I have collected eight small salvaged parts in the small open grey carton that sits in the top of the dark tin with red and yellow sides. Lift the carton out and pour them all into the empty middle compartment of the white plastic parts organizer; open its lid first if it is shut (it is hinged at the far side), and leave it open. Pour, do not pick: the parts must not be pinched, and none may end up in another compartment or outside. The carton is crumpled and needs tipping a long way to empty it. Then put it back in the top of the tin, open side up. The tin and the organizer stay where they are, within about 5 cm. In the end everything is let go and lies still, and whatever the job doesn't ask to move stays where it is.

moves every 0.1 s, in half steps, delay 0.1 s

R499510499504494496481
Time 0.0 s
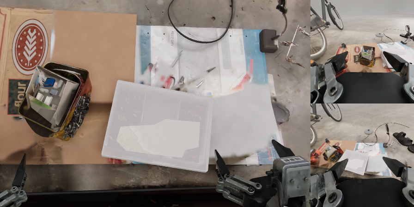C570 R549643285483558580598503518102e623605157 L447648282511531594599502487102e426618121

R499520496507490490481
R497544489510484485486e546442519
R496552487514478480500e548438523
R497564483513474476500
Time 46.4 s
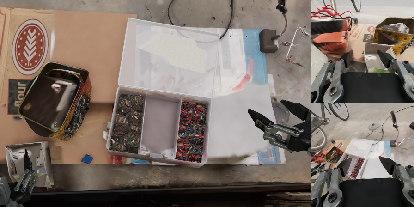C570 R566656307458559569591526533083e638583178 L435701289481539590598499521075e414629149

hold
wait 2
L501490496
L502478490
L504462482
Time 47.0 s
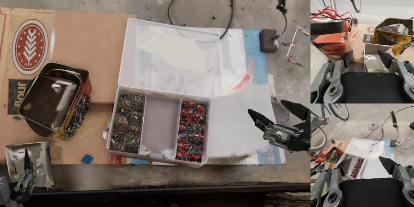C570 R566656307458559569591526533083e638583178 L435699289481539590598499521075e413628147

L506452477
L522450473491506506500
L533452471486512511500
L537460478486512511500
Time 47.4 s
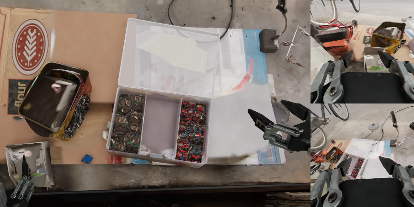C570 R566656307458559569591526533083e638583178 L438690283482544588598504518075e410625144

L530474482487510507500
L524484488490508507500
L519488487491506506500
L516492490494506503500
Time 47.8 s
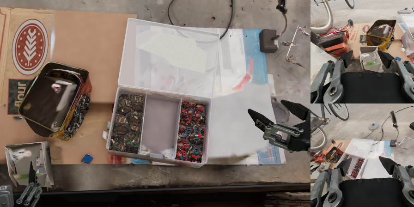C570 R566656307458559569591526533083e638583178 L443687280485551585599511511075e407623143

L513490493496504504500
L513496490493504504500
L514492492494504503500
L511490494496504504500
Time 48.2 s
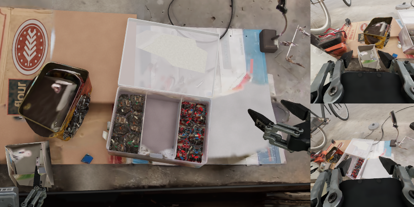C570 R566656307458559569591526533083e638583178 L445686279486554583599514508075e406622143

L507494496
L504496499
L500500500
hold
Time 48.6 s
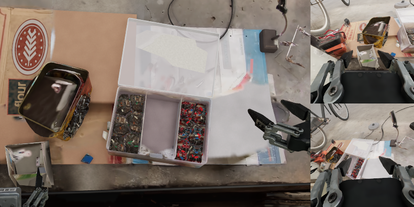C570 R566656307458559569591526533083e638583178 L446685278486554583599515506075e406622144

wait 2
L501498504501502499500e500500500
L511488514506506500500e503502503
L519476529510510504500e504506507
L533466540513516504500e508510511
L548456549517522506500e510512513
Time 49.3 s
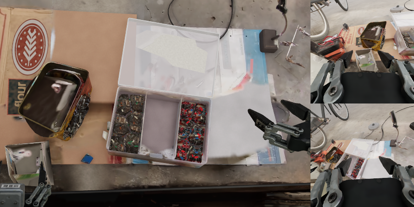C570 R566656307458559569591526533083e638583178 L450680284492549587599517499075e407623145

L555448553520526509500e511514514
L564444554522532512500e514516517
L573442555522536514500e515518521
L577448548521538519500e515518524
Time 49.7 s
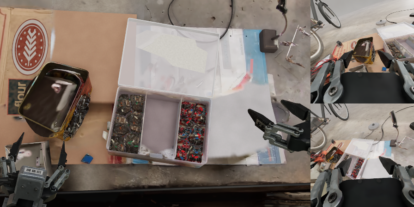C570 R566656307458559569591526533083e638583178 L464669294510535593594527480075e409626148

L584452541522540523500e518520527
L587464532519542529500e519520529
L585480524515544533500e521520530
L576492518511542537500e519520531
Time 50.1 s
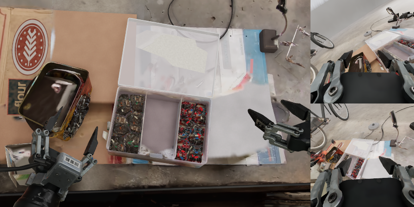C570 R566656307458559569591526533083e638583178 L483661300534526591576550458075e413630154

L565510512508540540500e521518533
L552524508505538542500e521518533
L534540506501532547500e521516533
L517550506498528549500e521516536
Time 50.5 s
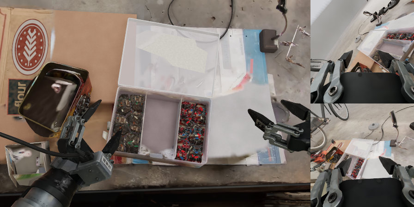C570 R566656307458559569591526533083e638583178 L494666301548536580542571443075e417634160

L501554507495526549500e519514534
L483558508494520548500e519512531
L467556510492514547500e518512530
L456554507490512544500e517510528
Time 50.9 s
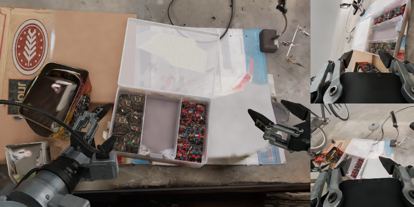C570 R566656307458559569591526533083e638583178 L492678302542557571505577436075e421636167

L448544509491508539500e515508527
L445536509491504537500e514506523
L450530507491502531500e512506521
L457520508493500524500e511504517
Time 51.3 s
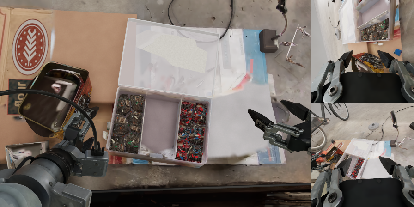C570 R566656307458559569591526533083e638583178 L481686303528571565481570431075e423638171

L466514505496500518500e507502510
L480508503498500510500e503502506
L492504500e501500501
L496502499
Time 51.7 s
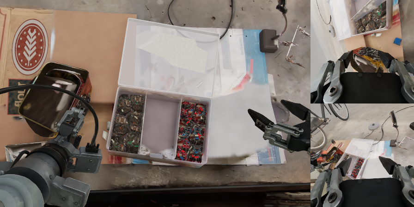C570 R566656307458559569591526533083e638583178 L477688304522574564476567430075e425638173

hold
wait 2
L503510503497498497494
L508518509496498496494
L515528516494496491488
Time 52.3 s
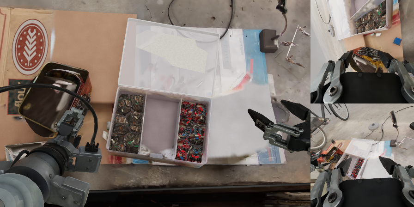C570 R566656307458559569591526533083e638583178 L477689305522575563477567429070e426638175

L520534523493494487488
L520540523492494489488e502500537
L517540523493494490488e495498538
L517540520493496493488
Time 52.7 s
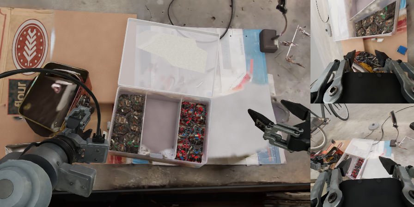C570 R566656307458559569591526533083e638583178 L481696309526575560486565425055e429639179

L520540517493496493488
L524536516496498496488
L522534512497500497488e497496528
L515522507499500499488e483494525
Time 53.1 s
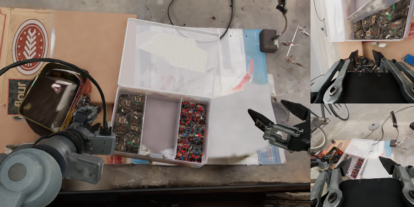C570 R566656307458559569591526533083e638583178 L486703312528576558490563423039e430639184

L507520507499500501488
L511518506500500500488
L516518504499500499488
L511516503497500500488e488494517
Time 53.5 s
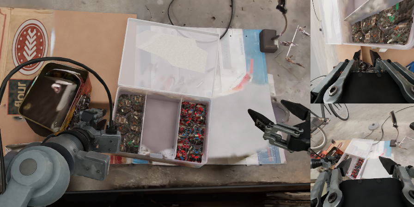C570 R566656307458559569591526533083e638583178 L488706313528576558489563423023e429639188

L508512503500502500488e483494517
L503514500501502501489
L504516496500500500491
L506514497500500500494
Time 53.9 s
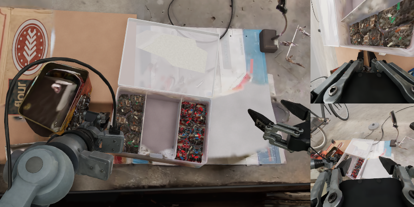C570 R566656307458559569591526533083e638583178 L489708314528576558489563423007e428638190

L506512494499500501495e489496508
L504510496e487494510
hold
hold
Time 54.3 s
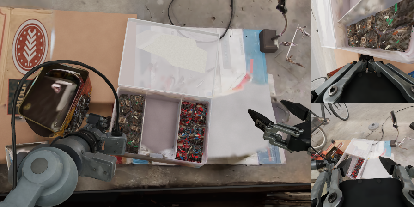C570 R566656307458559569591526533083e638583178 L490710313528577558488562423000e427638191

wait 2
L499500496
L499500493
L499500487
L500500483
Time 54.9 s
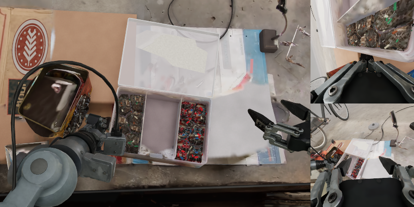C570 R566656307458559569591526533083e638583178 L489710312528577558489562423000e426637190

L500498486500500497500e482496496
L502498487e480494497
L500498486
L503498486
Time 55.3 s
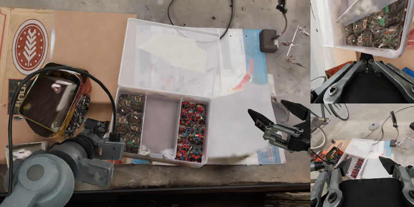C570 R566656307458559569591526533083e638583178 L489710310528576558489562423000e423637189

L502500484497500500500
L500500483
L502500484
L500502483497500500500
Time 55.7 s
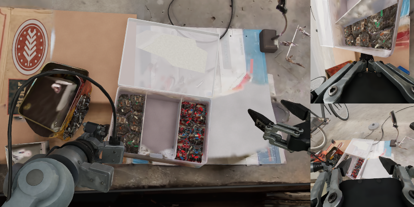C570 R566656307458559569591526533083e638583178 L489709308528577557490562422000e422637187

L499502482
L500502483496500501500e489496500
L500504483e487496501
L502504482496502501500
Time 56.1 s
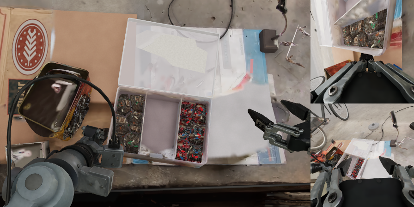C570 R566656307458559569591526533083e638583178 L488709305527578556490560421000e421636187

L500504483
L500504480494500500500
L499504479
L500504480
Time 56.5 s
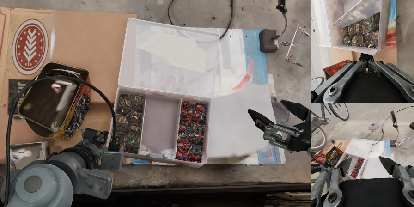C570 R566656307458559569591526533083e638583178 L488709303528579554489559420000e420636186

L499506482496500501500
L497506480
L499504482494502500500
L499504479
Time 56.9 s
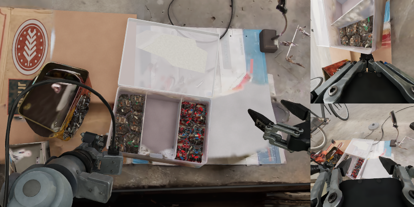C570 R566656307458559569591526533083e638583178 L488709300527580553489557419000e419636185

L499504479496500501500
L500506480
L502504482496500501500
L500504480
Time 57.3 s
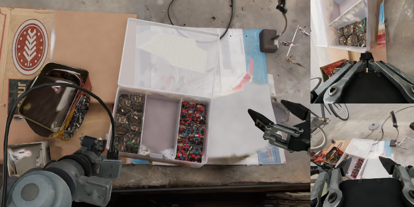C570 R566656307458559569591526533083e638583178 L487709298527581552489556418000e418636184

L502504482494502500500
L500502483
L500498486497500500500
L500498486
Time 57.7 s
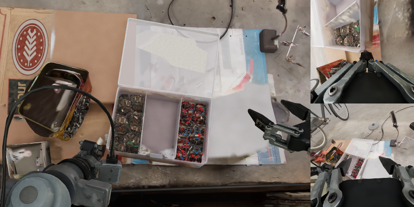C570 R566656307458559569591526533083e638583178 L487710295527583549489553416000e418635183

L500500486
L500500489497500500500
L500500492
hold
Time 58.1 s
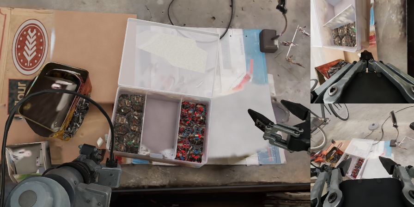C570 R566656307458559569591526533083e638583178 L487710293526584548489552415000e417635182

hold
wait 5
L499490501503498500500
L496482501506494500500
L486470511514488500500
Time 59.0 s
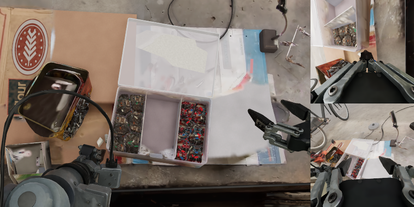C570 R566656307458559569591526533083e638583178 L487708293526583550490553416000e417635180

L476464518521484499500
L473474521518486499500
L474488520513490499500
L477492520511492500500
